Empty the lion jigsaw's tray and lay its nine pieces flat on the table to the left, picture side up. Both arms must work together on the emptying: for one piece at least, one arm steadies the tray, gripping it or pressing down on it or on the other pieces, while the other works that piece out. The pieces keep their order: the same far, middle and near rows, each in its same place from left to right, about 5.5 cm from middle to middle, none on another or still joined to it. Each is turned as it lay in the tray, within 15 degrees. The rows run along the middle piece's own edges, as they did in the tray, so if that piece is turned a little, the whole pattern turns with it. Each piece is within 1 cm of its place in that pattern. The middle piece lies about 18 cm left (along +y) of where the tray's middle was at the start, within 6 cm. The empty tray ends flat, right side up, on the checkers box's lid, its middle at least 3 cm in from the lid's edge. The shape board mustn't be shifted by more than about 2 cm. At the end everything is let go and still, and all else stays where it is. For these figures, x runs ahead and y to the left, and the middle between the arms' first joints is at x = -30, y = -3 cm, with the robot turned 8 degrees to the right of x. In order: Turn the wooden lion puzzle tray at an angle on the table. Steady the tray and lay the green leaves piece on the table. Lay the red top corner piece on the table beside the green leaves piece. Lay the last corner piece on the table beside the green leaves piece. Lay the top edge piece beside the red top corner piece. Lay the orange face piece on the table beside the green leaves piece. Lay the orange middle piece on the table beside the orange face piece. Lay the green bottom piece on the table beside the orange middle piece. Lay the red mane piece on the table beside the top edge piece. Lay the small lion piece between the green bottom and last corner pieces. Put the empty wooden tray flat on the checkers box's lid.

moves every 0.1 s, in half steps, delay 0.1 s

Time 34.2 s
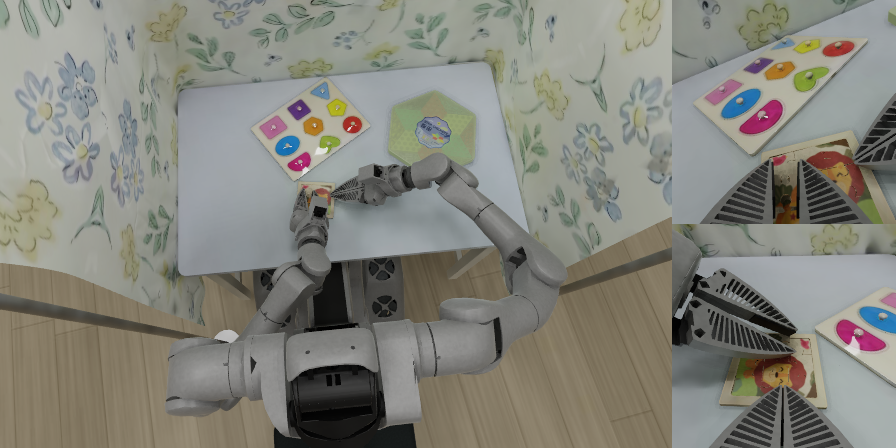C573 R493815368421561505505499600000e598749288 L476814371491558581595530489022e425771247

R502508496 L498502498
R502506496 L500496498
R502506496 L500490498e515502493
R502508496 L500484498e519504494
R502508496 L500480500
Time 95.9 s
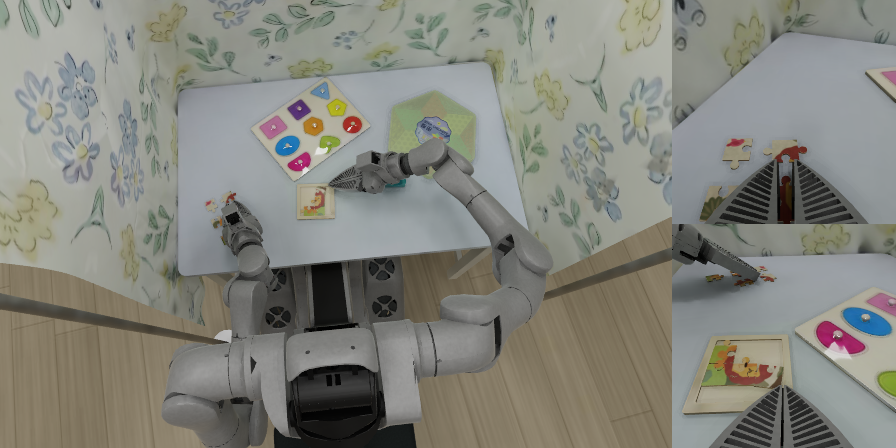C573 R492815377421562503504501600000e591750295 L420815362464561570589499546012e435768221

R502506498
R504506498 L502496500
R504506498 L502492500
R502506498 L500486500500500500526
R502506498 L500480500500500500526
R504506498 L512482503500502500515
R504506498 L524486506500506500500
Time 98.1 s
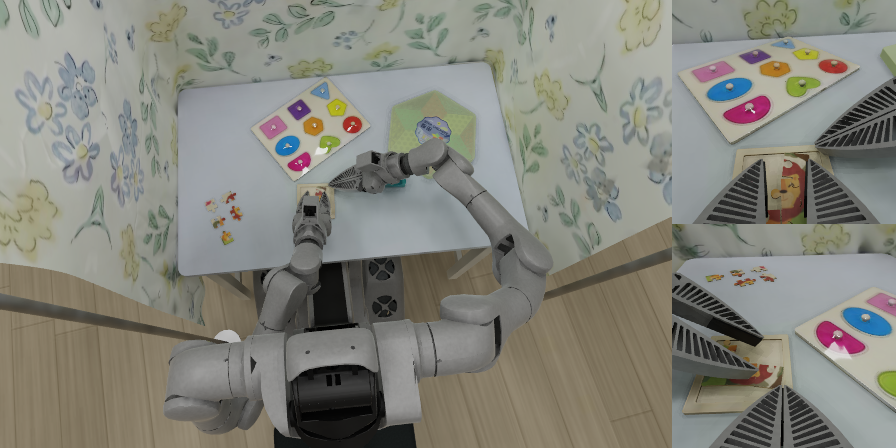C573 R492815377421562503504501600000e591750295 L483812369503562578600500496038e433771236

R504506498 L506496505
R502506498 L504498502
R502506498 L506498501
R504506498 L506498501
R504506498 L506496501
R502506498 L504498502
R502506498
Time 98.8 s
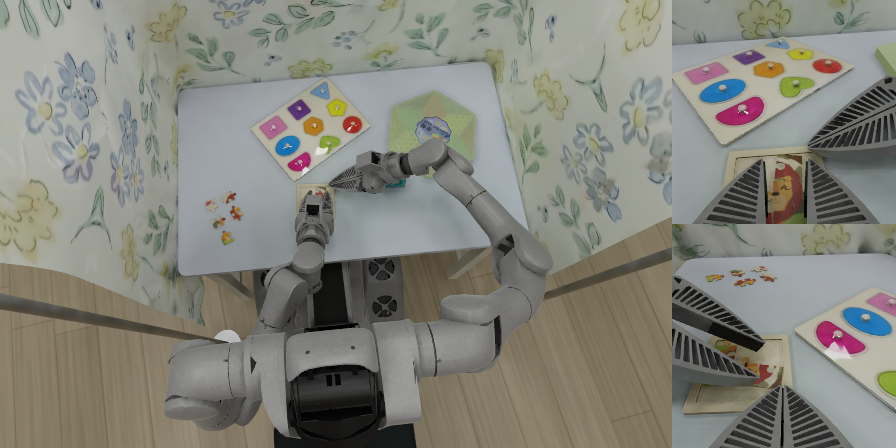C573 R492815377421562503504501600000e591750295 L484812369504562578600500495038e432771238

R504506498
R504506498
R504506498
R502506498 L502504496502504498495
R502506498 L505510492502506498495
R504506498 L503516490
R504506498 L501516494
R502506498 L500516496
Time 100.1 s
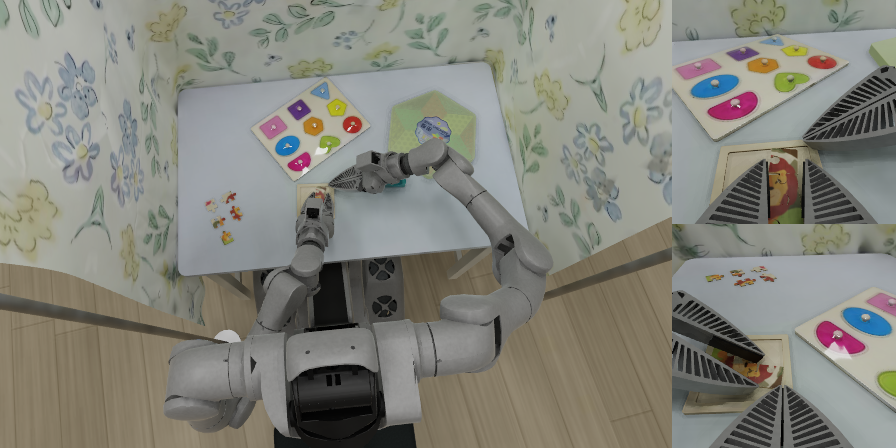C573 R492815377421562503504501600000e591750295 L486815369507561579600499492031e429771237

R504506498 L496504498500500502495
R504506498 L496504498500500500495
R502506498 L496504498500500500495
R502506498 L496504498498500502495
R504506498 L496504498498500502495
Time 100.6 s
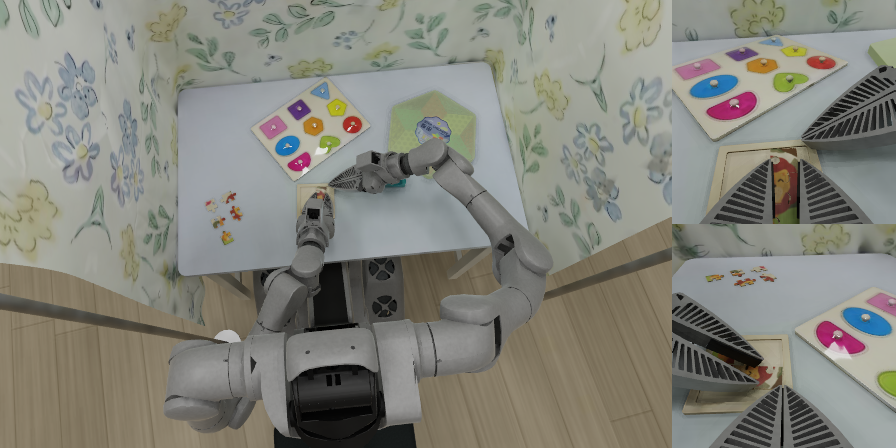C573 R492815377421562503504501600000e591750295 L486815369507561579600499492022e429771237

R504506498 L496504498498500500495
R504506498 L496498498500500500507
R504506498 L496492498
R502506498 L496482498
R502506498 L496476498
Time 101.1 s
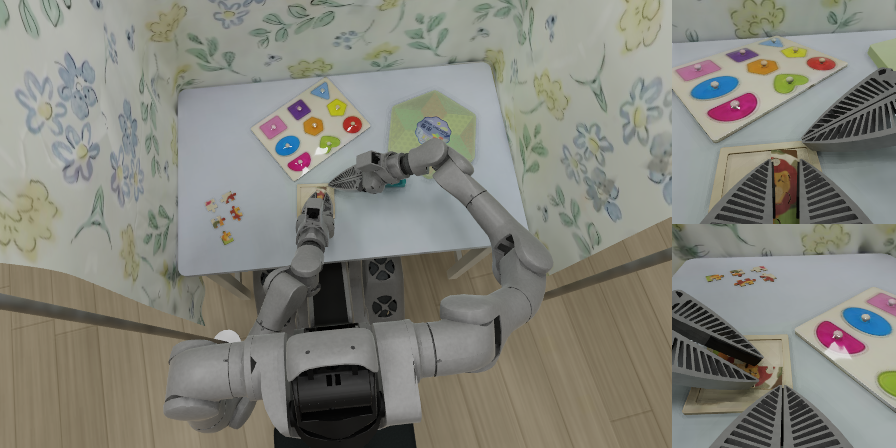C573 R492815376421562503504501600000e591750295 L485813369507561579600499492022e429771237

R504506498 L498484498
R504506498 L498492502
R504506498
R504506498
R504506498
R504506498
R504506498
R504506498
R504506498
R504506498
R504506498 L486498499500496500500
R504506498 L472494499500492500500
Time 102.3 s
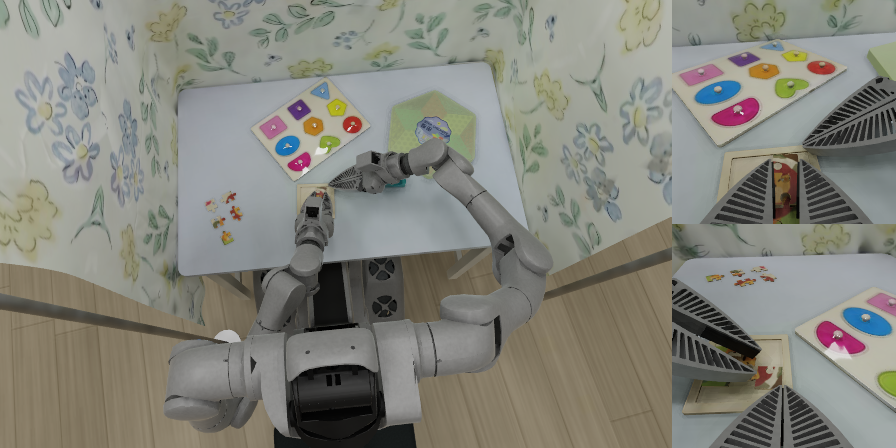C573 R492815376421562503504501600000e591750295 L485811369506561579600499493022e430771236

R504506498 L442498494498482500500
R504506498 L420502492498476500500
R504506498 L405504489498470500500
R504506498 L392502492500468500500
R504506498 L386504491500466500500
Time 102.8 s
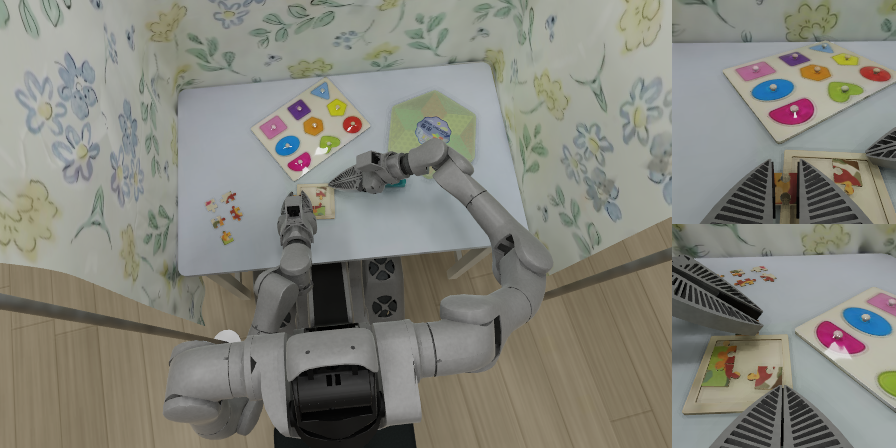C573 R492815376421562503504501600000e591750295 L466811368491561578599500512022e432771231

R504506498 L382506491500464500500
R504506498 L394508492500468500500
R504506498 L406512493498472500500
R504506498 L432516493498480500500e535498491
R504506498 L456514496500486500500e531498491
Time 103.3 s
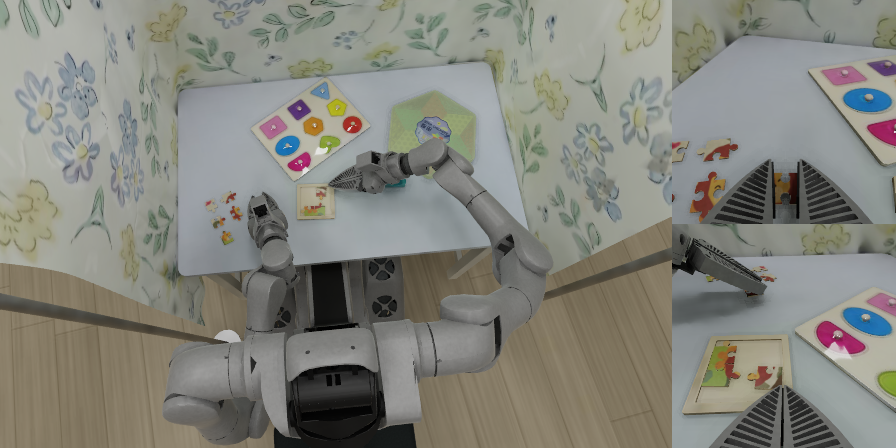C573 R492815376421562503504501600000e591750295 L437812367469562572592500540022e437770227

R504506498 L482518496500492500500
R504506498 L494518497
R504506498 L498514498
R504506498 L500510498
R502506498 L500506498
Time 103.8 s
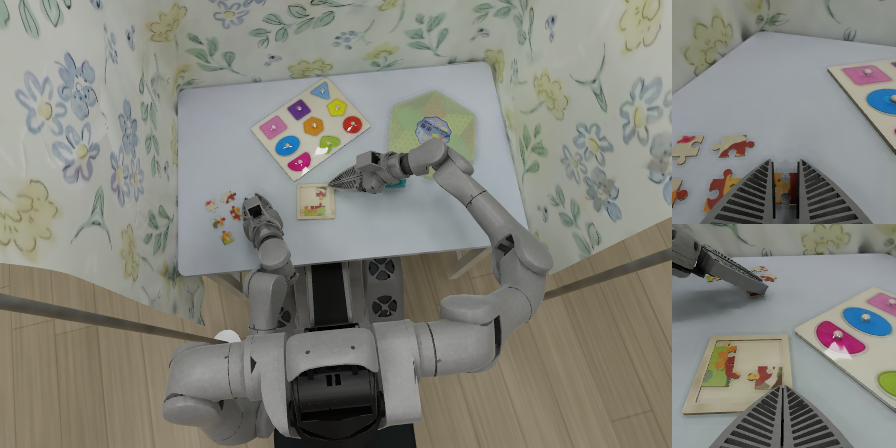C573 R492815376421562503504501600000e591750295 L435815367467562571590499543022e440770226

R504506498 L500504498
R504506498 L500504498
R504506498 L500504498
R504506498
R504506498
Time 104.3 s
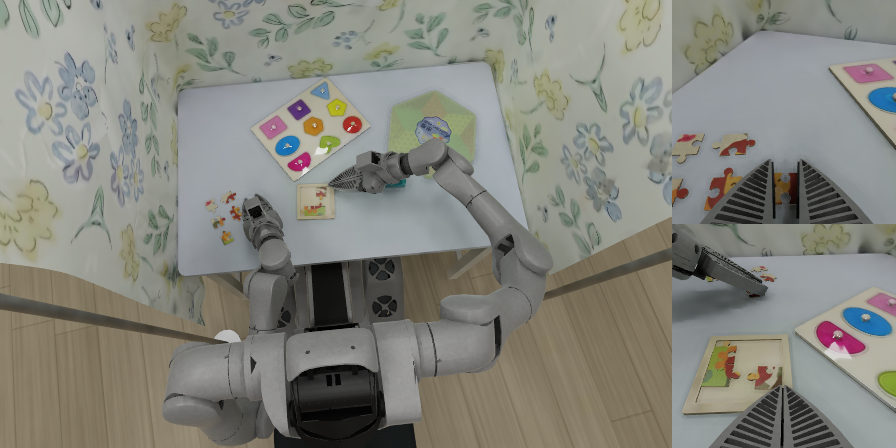C573 R492815376421562503504501600000e591750295 L435815367466562571590500543022e440770226

R504506498
R504506498
R504506498 L500500500500500500514
R504506498 L500500500500500500509
R504506498
R502506498
R504506498
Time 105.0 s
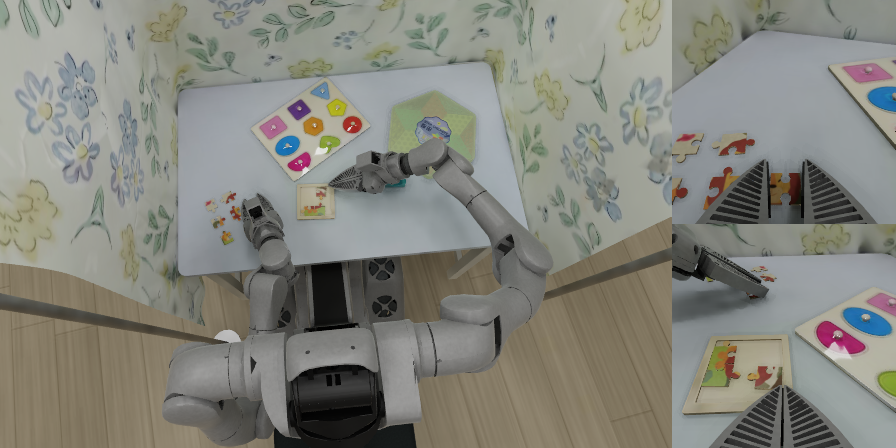C573 R492815376421562503504501600000e591750295 L435815367466562571590500543031e440770226

R504506498
R504506498 L500494500
R504506498 L500490500
R504506498 L500484498500500500507
R504506498 L498482500500500500507
R504506498 L514484499500504500505
R504506498 L528488499500508500500
R502506498 L557490497500516500500
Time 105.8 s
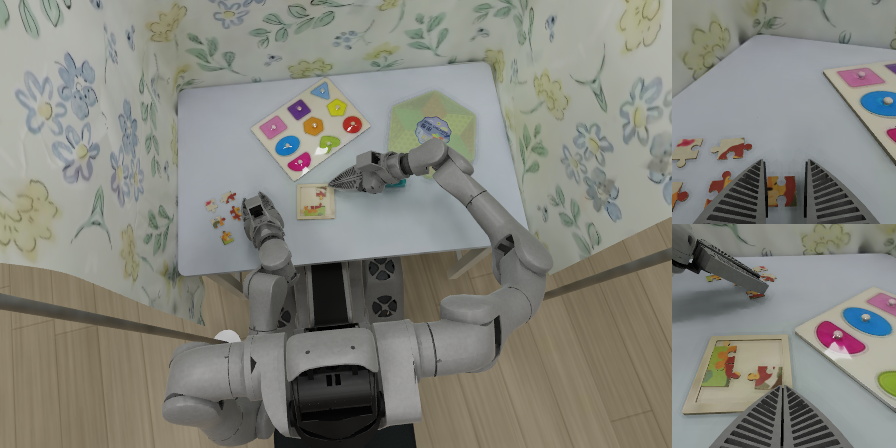C573 R492815376421562503504501600000e591750295 L437812367468561572591500541037e441770226

R504506498 L577494495498524500500e495498493
R504506498 L597496493498530500500
R504506498 L607498492500532500500
R504506498 L609500493500532502500
R504506498 L607500492500532502500
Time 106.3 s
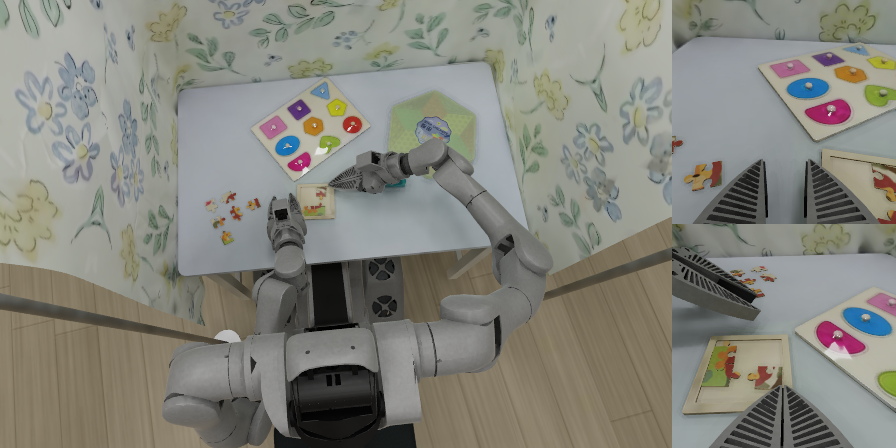C573 R492815376421562503504501600000e591750295 L464811365488562578599499516038e437770226

R504506498 L597500497500530502500
R504506498 L587502498500528502500
R504506498 L562502500500520502500
R504506498 L540504502500512500500
R504506498 L520504502500506500500
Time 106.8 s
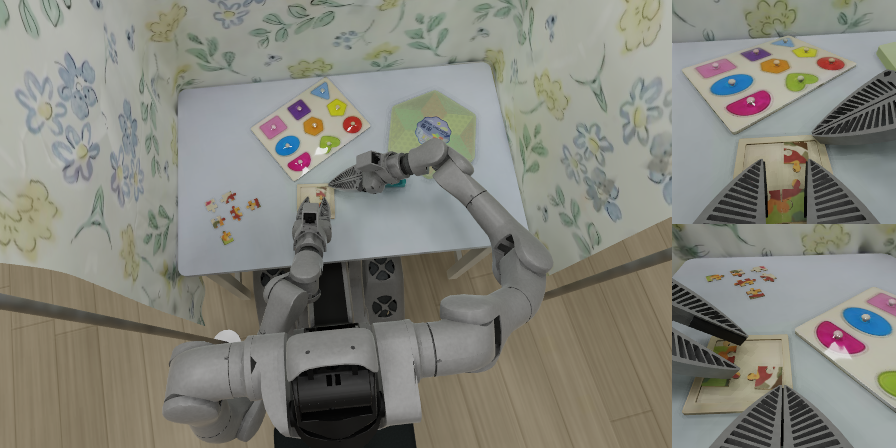C573 R492815376421562503504501600000e591750295 L484812364504562579600500495038e434771230

R504506498 L508500501e489500511
R504506498 L502496502e489500509
R502506498 L500496504
R502506498 L500496504
R504506498 L502496504
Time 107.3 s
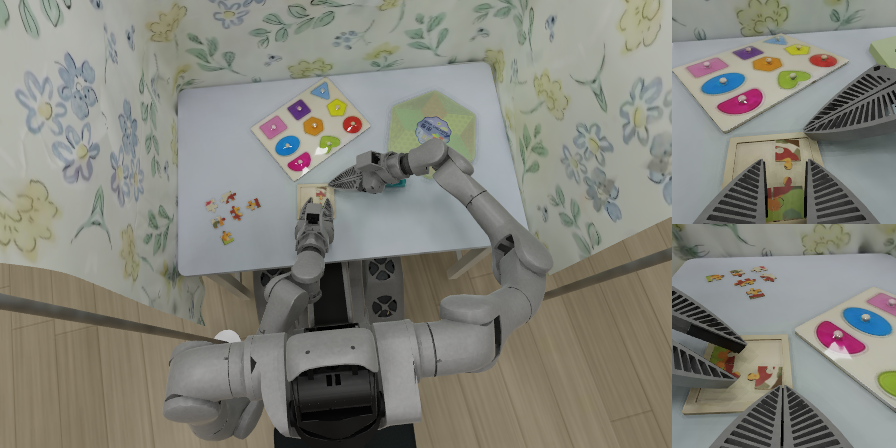C573 R492815376421562503504501600000e591750295 L484812364505562578600500494038e432771232

R504506498 L502496502
R504506498
R504506498
R504506498
R504506498 L500504502500504500475
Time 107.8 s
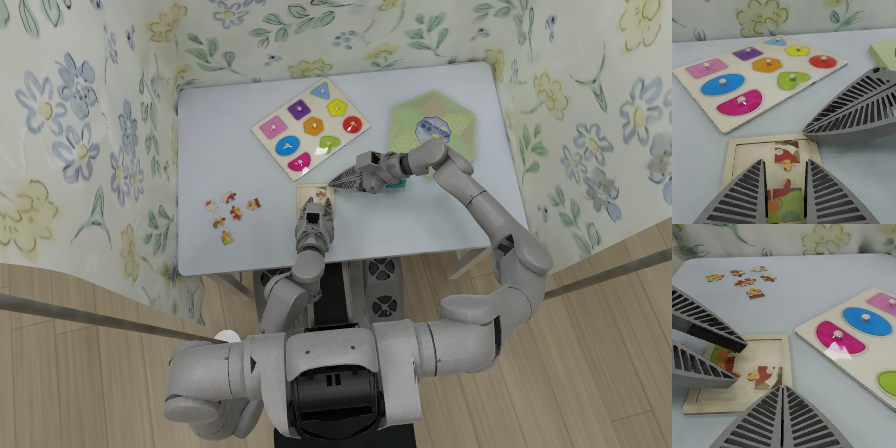C573 R492815376421562503504501600000e591750295 L485812364505562578600500494038e432771232

R504506498 L502510502500508500475
R504506498 L498508502500506500490
R504506498 L498508502
R504506498 L500510502
R504506498 L500512500
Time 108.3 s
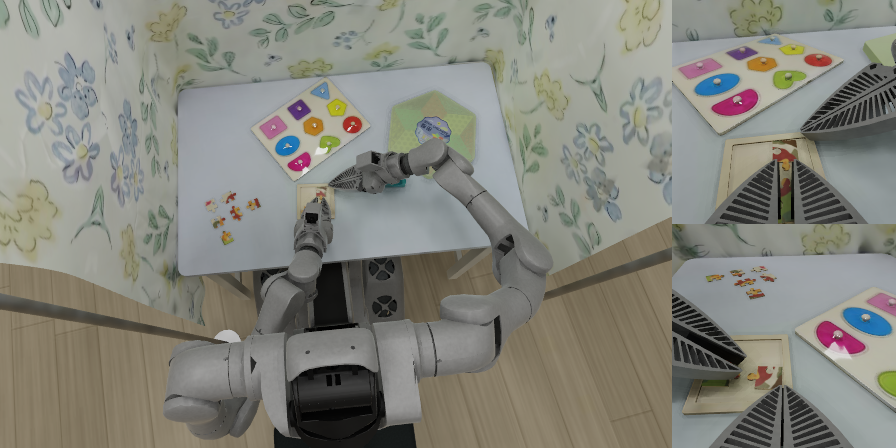C573 R492815376421562503504501600000e591750295 L485813365508562578600500491012e429770232

R504506498 L498512500
R504506498 L498512498
R504506498 L498512498
R504506498 L498508498
R504506498 L498508498
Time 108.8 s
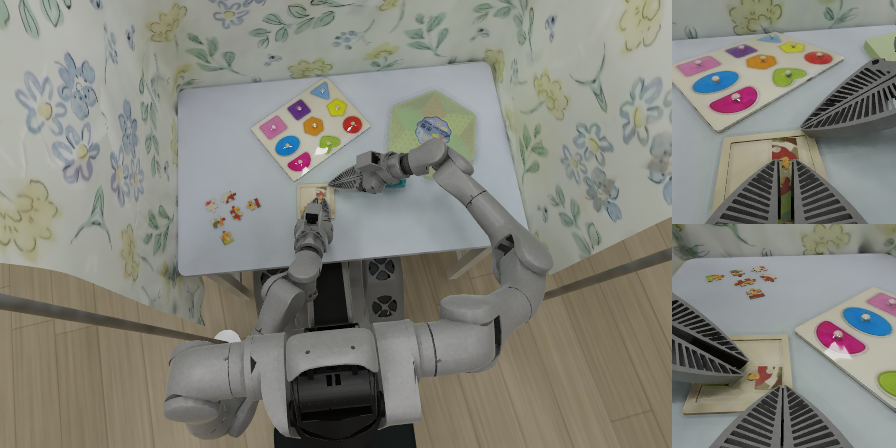C573 R492815376421562503504501600000e591750295 L485815365508561578600499491012e429770232

R504506498 L498506498
R504506498 L498506498
R504506498 L498504498
R504506498 L498504498
R504506498 L498504498
R504506498 L498504498
R502506498
R504506498
R504506498
R504506498
R504506498
R504506498
R504506498
R504506498
R504506498 L498502500500500500495
R504506498 L498500500500500500495
R504506498 L500502498500500500495
R504506498
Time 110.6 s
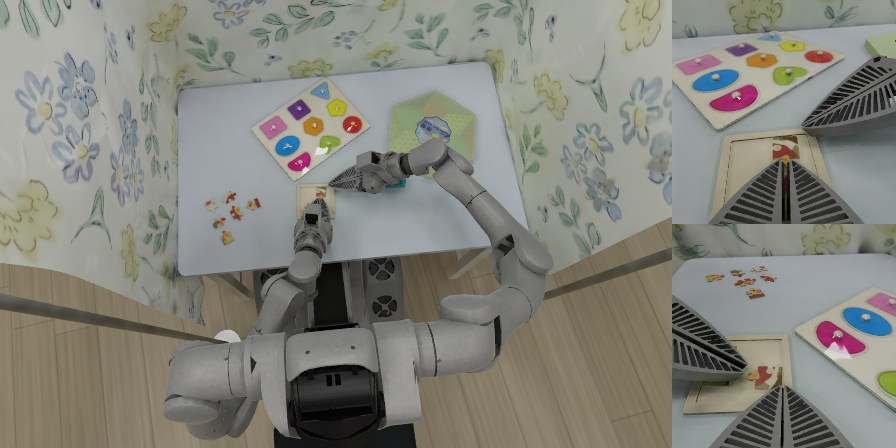C573 R492815376421562503504501600000e591750295 L485815365508561578600499491003e429770232

R502506498
R504506498
R504506498 L502494500500500500507
R504506498 L502488500
R504506498 L500480498
R504506500 L502470500
R504506500 L504478502
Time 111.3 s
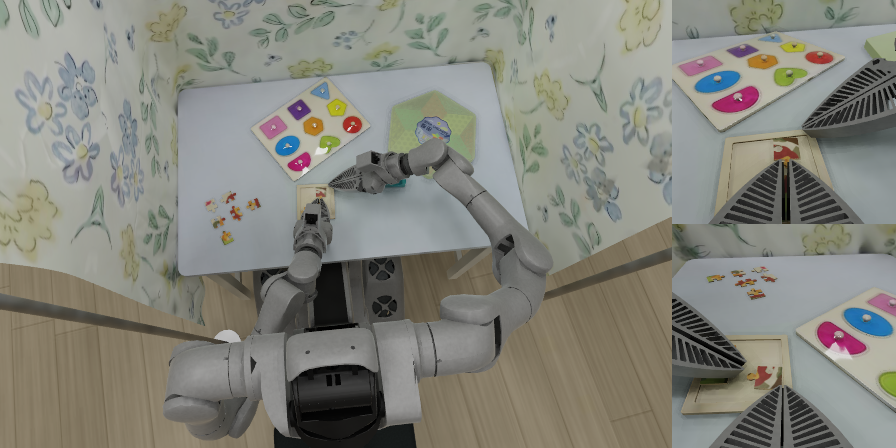C573 R492815376421562503504501600000e591750295 L484813364507562578600500491003e429770232

R504506500 L504484504
R504506500 L504488504
R504506500 L504490504
R504506500 L504492504
R504506500 L504490504
R504506500 L504492504
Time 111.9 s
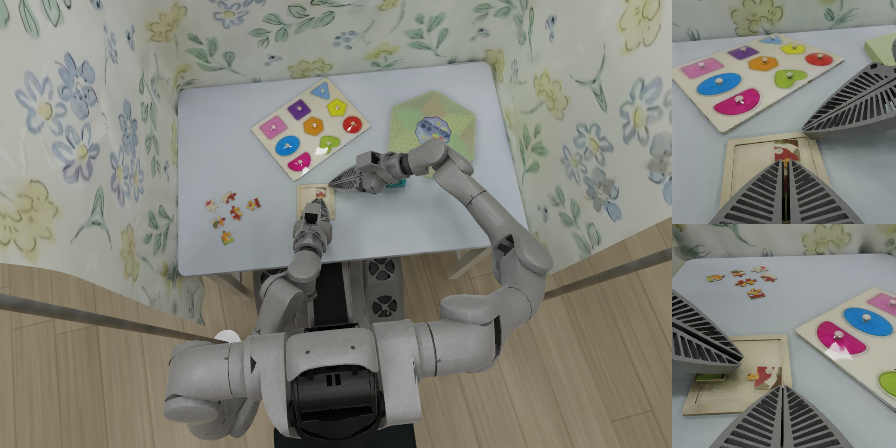C573 R492815376421562503504501600000e591750295 L484812364507562578600500491003e430770232

R504506500 L504496502
R504506500 L504498502
R504506500
R504506500
R504506500
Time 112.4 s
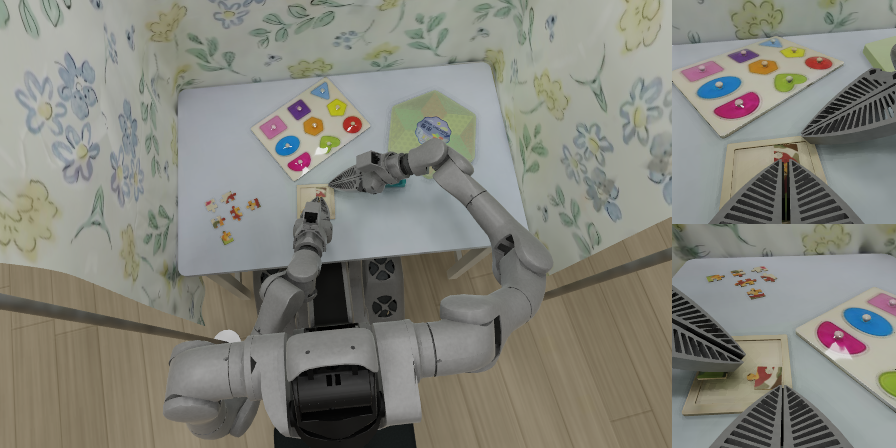C573 R492815376421562503504501600000e591750295 L485812365508562578600500491003e430770232

R504506500
R502502500 L488498497500496500500
R500500502 L474494495500492500500
R500492502 L445496489500484500500
R502484500 L423498484500476500500
R507482495 L406502479500470500500
R509478493 L394504476500468500500
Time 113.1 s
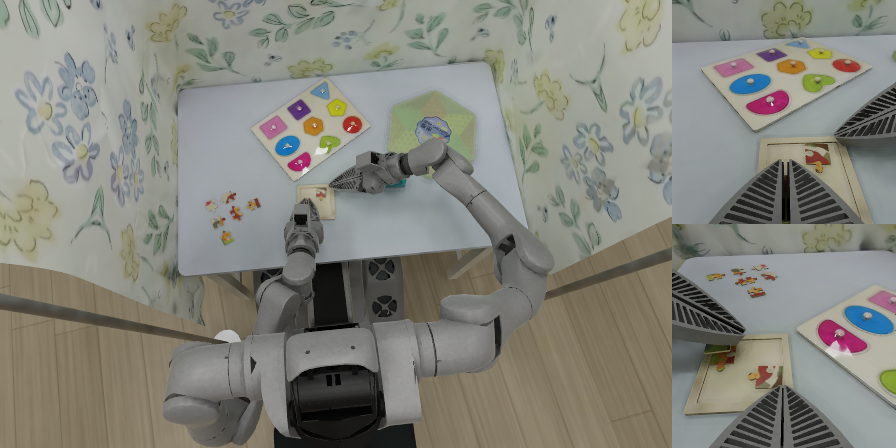C573 R493814376422563503504501600000e592749295 L473811363498561579600499503003e431770227

R520482480500498502500 L388506473500466500500
R529486473 L388506475498466502500
R534488465502496502500 L400508476498470502500
R536488459 L412508479500472500500
R536490459500496502500 L433512483500480500500
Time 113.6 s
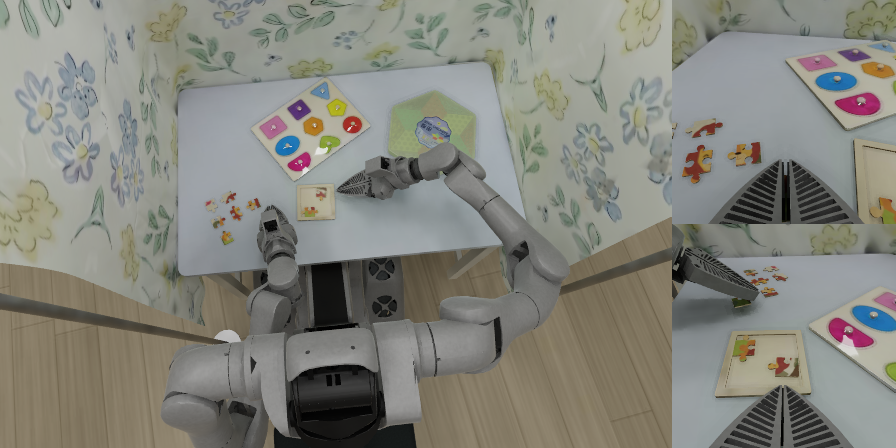C573 R499812370422562502503501600000e599747290 L448812358477562575595499531003e435767218

R534492463 L453516487500486502500
R523492474 L475516492500492502500
R516494481500498500500 L484516494
R505492492e512486499 L488514495
R498490500e508488503 L492510497e515496491
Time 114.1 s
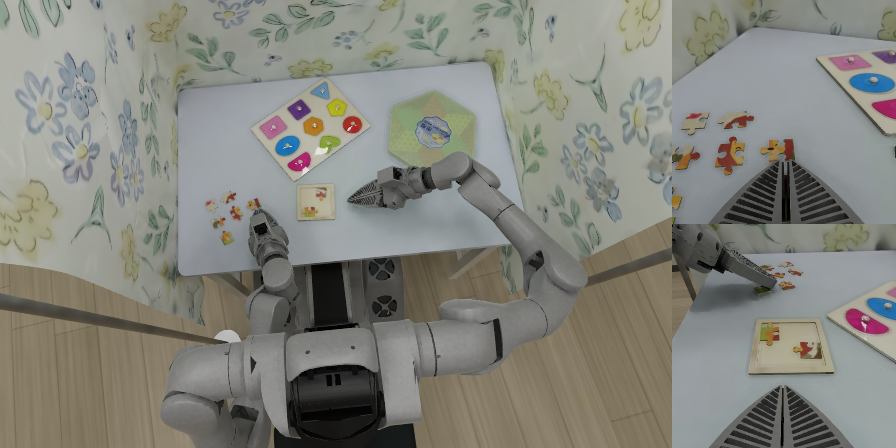C573 R506812362422563500501502600000e605743285 L441815356470561573592498539003e437766215

R498490504 L492506497e515498491
R496488504 L494506495
R496492502 L494504495
R496492502 L494504495
R496494500 L494504495
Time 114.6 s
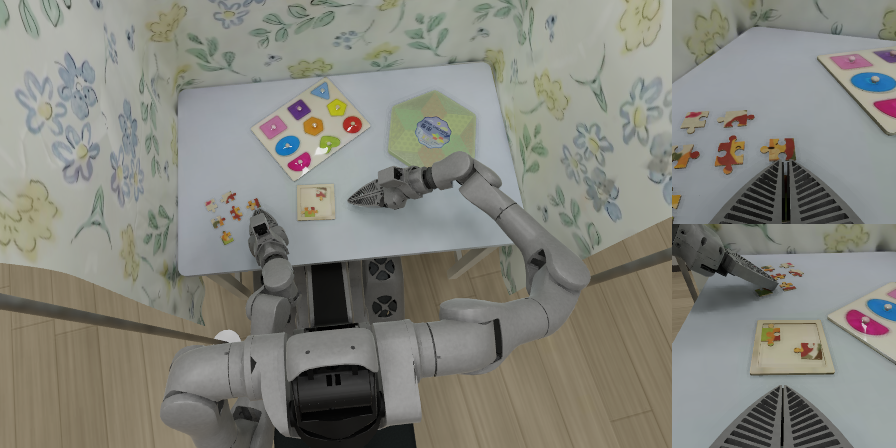C573 R506811362422562500500501600000e606742285 L440815356470561573592499539003e439766214

R498496500 L496504498
L496502498
hold
hold
L500500500500500500514
L500500500500500500509
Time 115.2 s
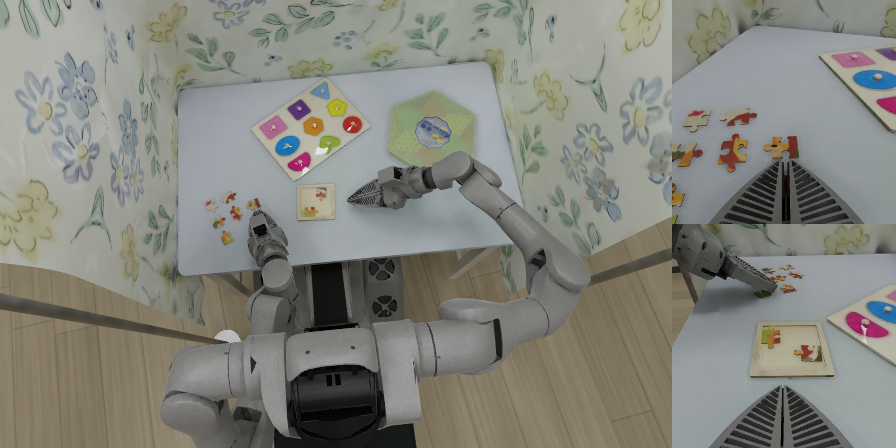C573 R506810362422562500500501600000e606742285 L440816356470561573592499539006e439766214

hold
hold
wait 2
L500494500
L500490500
L500484500500500500526
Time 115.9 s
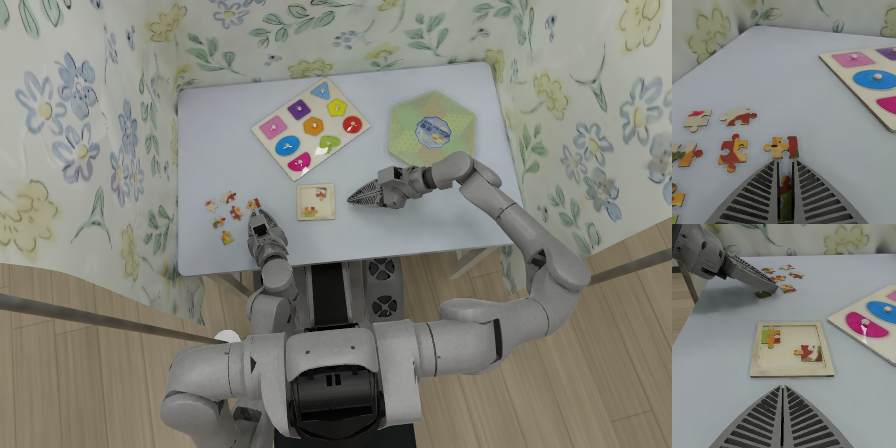C573 R506810362422562500500501600000e606742285 L440815356470561573592499539012e439766214

L500482500500500500526
L513484507500504500514
L529486515500508500500
L555486530502516500500
L575488539502522500500
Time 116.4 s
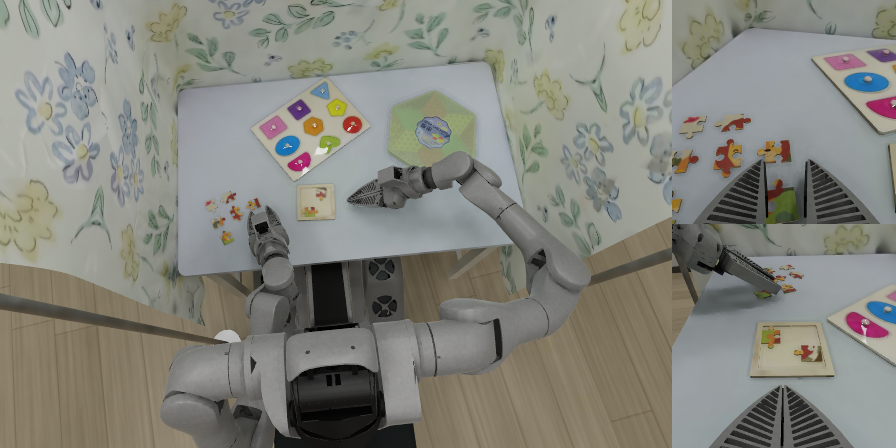C573 R506810362422562500500501600000e606742285 L445812358474562574594500534037e439767218

L592492547500526500500
L603492552500530500500
L607492555502532500500
L609494555502532498500
L602498550500528498500
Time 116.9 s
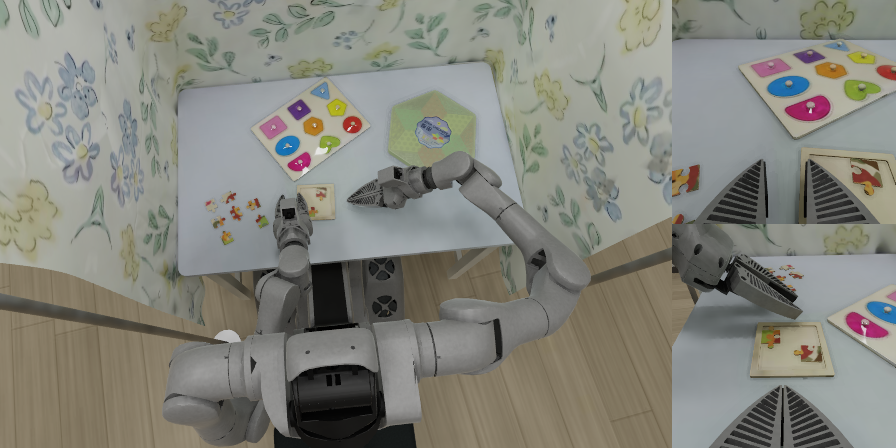C573 R506810362422562500500501600000e606742285 L470812369493562578600500509037e437771230

L590496547500526500500
L567498535502520500500
L546500525502512500500
L527500513500506498500
L515494508
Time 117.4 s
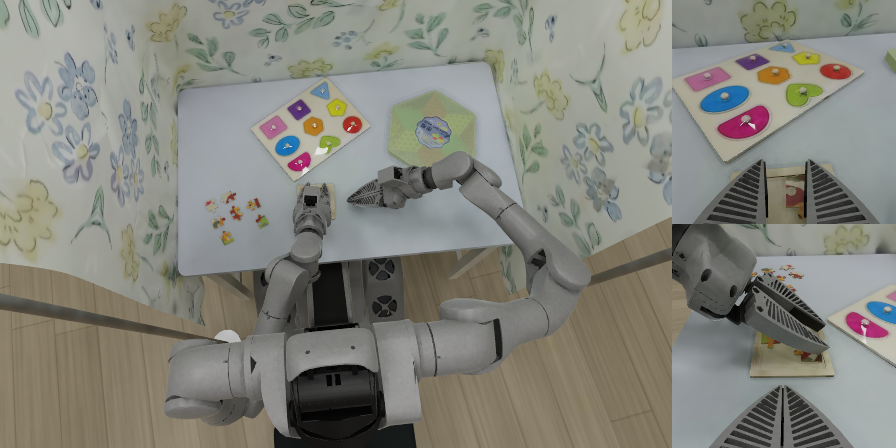C573 R506810362422562500500501600000e606742285 L483812376504562579600500495037e436772241

L510496503
L506498503
L506496503
L506496503
L504498500
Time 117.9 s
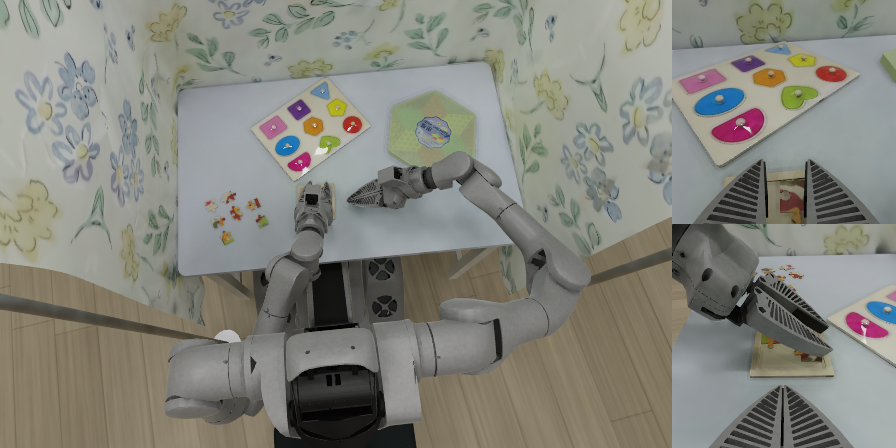C573 R506810362422562500500501600000e606742285 L484812377505562579600500495037e436772242

hold
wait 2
L509504495500508500495
L515510489502514502495
L505512492502510502500
L502510498
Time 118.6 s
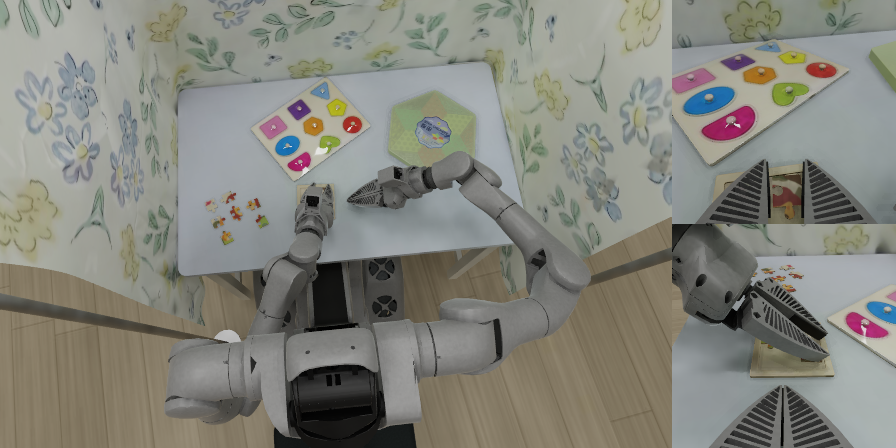C573 R506810362422562500500501600000e606742285 L486814375509561578599500488032e433772242

L502510500
L500512498
L500510498
L500510498
L500508496500500500495
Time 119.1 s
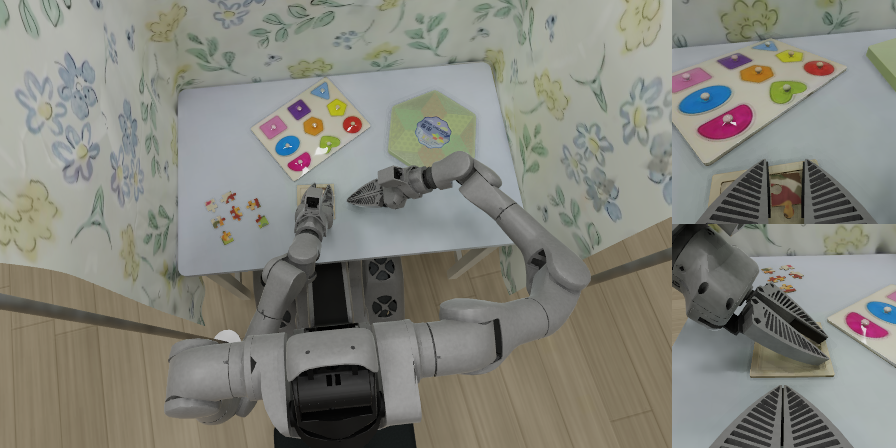C573 R506810362422562500500501600000e606742285 L486815376510561579599500488032e431772242

L500506496500500500495
L500506496498500500495
L500504496498500500495
L500504496500500502495
L498506498500500502495
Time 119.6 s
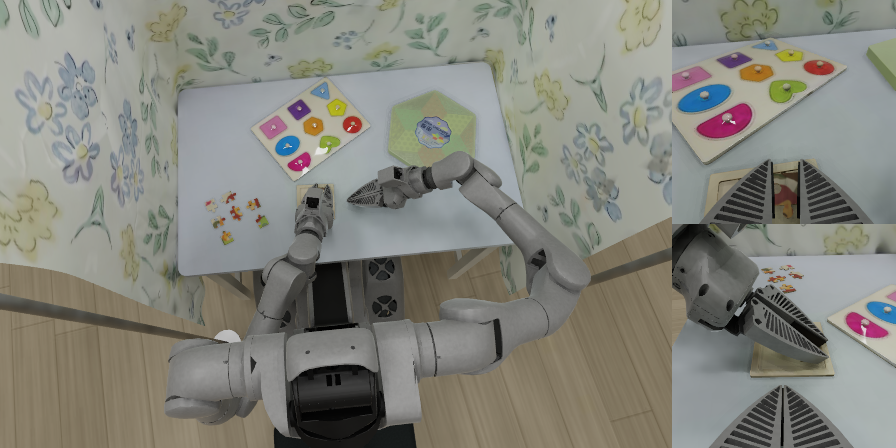C573 R506810362422562500500501600000e606742285 L486815376510561579599499488023e431772241

L498504498500500500495
L498504498500500500495
L498504498500500502507
L498498498
L498492498
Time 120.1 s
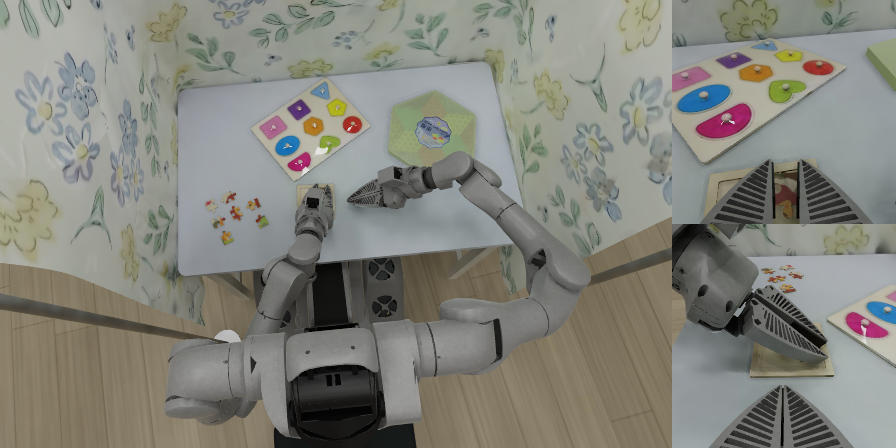C573 R506810362422562500500501600000e606742285 L486815376510561579599500488022e431772241

L498482498
L500472500
L500476504
L501484506
L502490504
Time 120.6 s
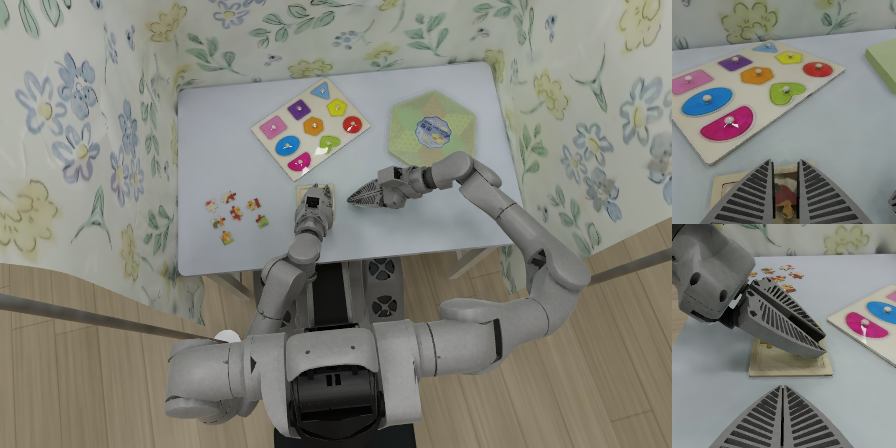C573 R506810362422562500500501600000e606742285 L486813375509562578599500488022e432772242

L500492504
L500492504
L500492504
L500494504
hold
hold
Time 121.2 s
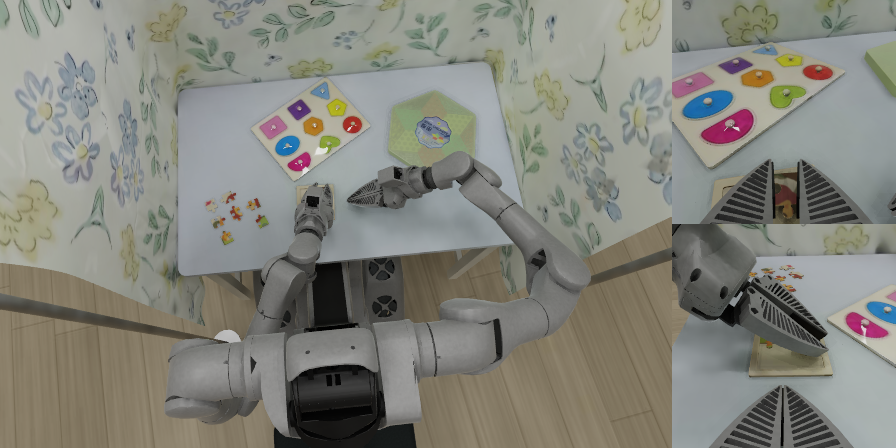C573 R506810362422562500500501600000e606742285 L486812375509561579599500488022e432772242

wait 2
L488498501500496498500
L474496501500492498500
L450498501498486500500
L432500501498482500500
L409504501498476498500
L397506502498472498500
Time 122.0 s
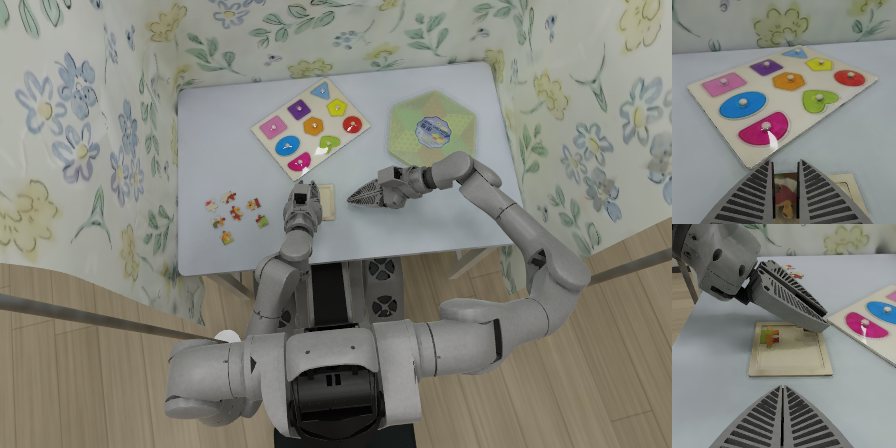C573 R506810362422562500500501600000e606742285 L470811377498561579600500502022e433772239

L391504503500470498500
L389504505500470498500e499498490
L389506505500470498500e498500496
L391508507500472500500
L405510507500474498500
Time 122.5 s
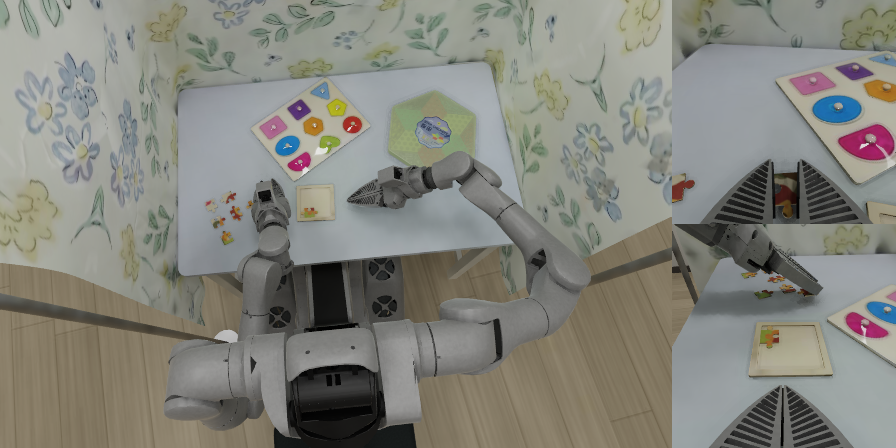C573 R506810362422562500500501600000e606742285 L441812378478562576596500528022e435772237

L419508506500478498500
L445510505500484498500
L465512505500490498500
L484514502
L494514501
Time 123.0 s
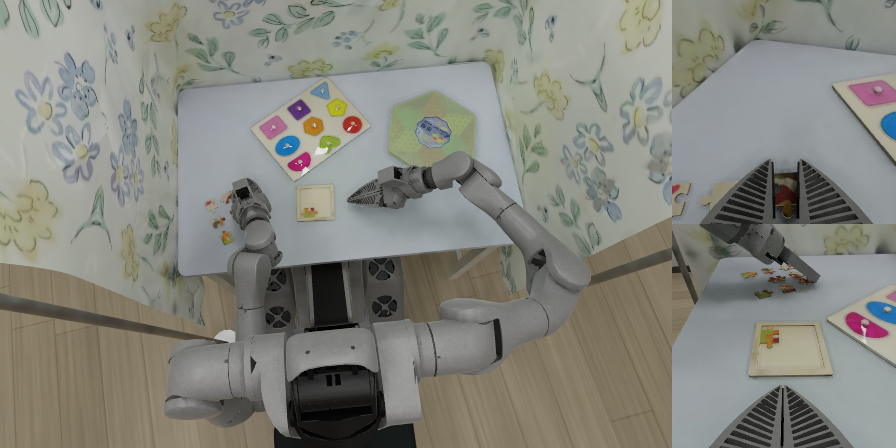C573 R506810362422562500500501600000e606742285 L427814379469562572592499540022e436772237

L502512502
L500512500
L500508500
L500506498
L500504498
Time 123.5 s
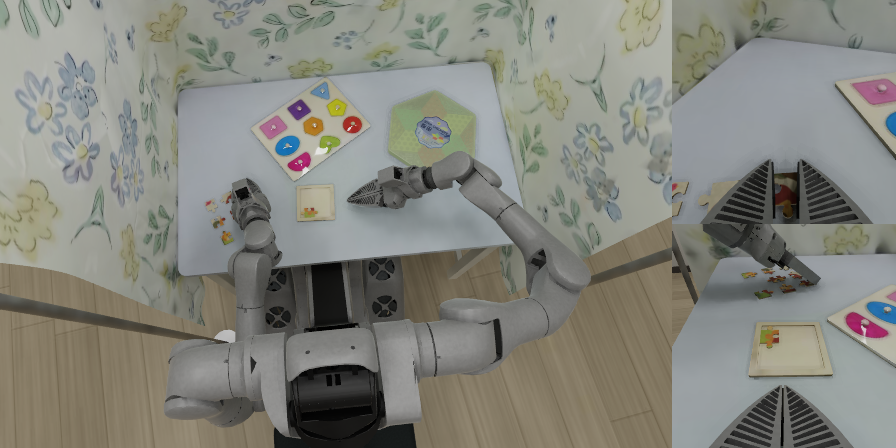C573 R506810362422562500500501600000e606742285 L427816379469562572592499540022e436772237

L500504498
L500504498
L500504498
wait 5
L500502500500500500514
L500502500500500500509
hold
hold
hold
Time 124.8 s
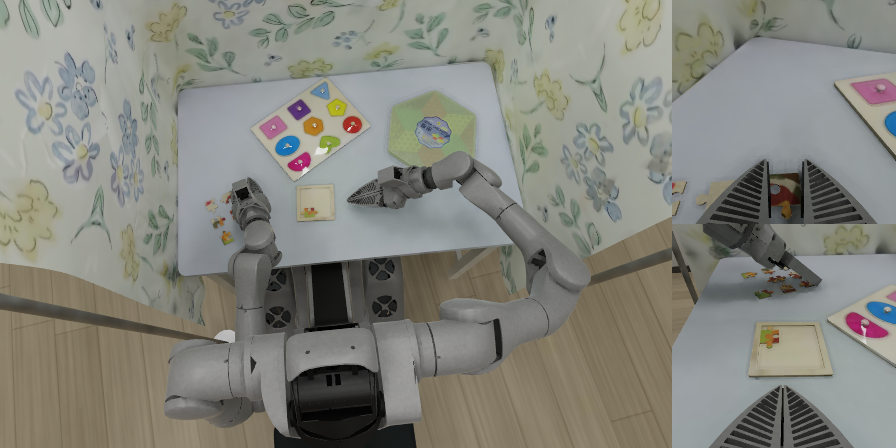C573 R506810362422562500500501600000e606742285 L428816379470562572592499540031e436772237

hold
L498496498
L498492498
L498486498500500502507
L500480500500500500507
L517482496500504500505
L531484493500506500500
L562490480500514500500
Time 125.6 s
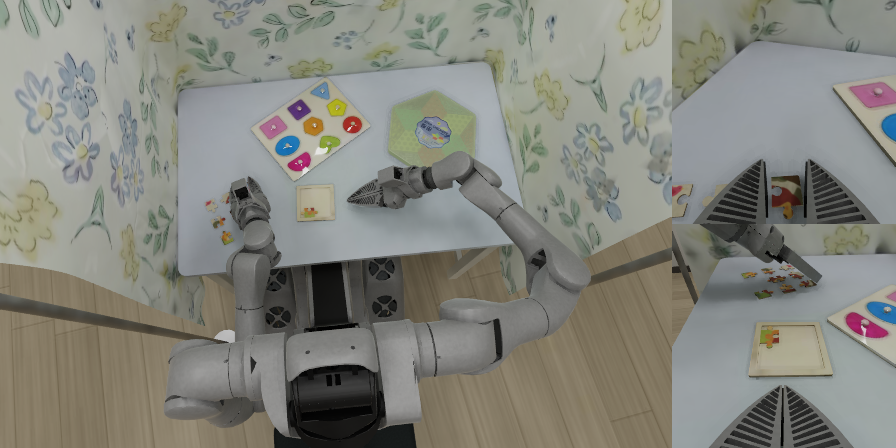C573 R506810362422562500500501600000e606742285 L430812378471562573592499538037e436772236

L582492468500518500500
L601496458500524500500
L609496454500526502500
L611498453500526502500
L611496453500526500500
